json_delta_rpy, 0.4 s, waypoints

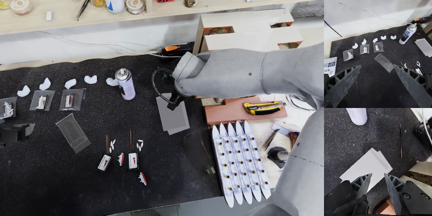R 460 -154 59, 24 7 -97, 75 -65 14, 31. L 353 305 236, 54 -12 -83, -26 -96 -3, 83. Camera 97 -43 769, 42 -6 -90, -15 -99 0

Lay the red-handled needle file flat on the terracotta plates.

{"right": {"position": {"x": 122.7, "y": 4.3, "z": -19.1}, "rotation": {"roll": -3.9, "pitch": -0.9, "yaw": 1.5}}}
